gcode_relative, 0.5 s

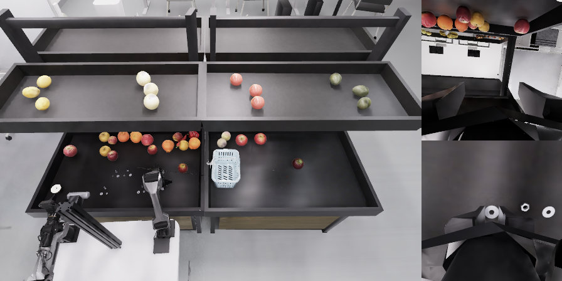R 317 -245 43, -2 -1 -100, -16 99 0, 19. L 182 312 276, 99 8 -15, -9 99 -9, 86. Camera -445 -565 1627, 60 -2 -80, -4 -100 0

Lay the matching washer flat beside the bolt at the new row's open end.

T1 G91 G1 X-0.6 Y1.0 Z-16.2 A-0.1 B-0.1 C0.1 S13.5
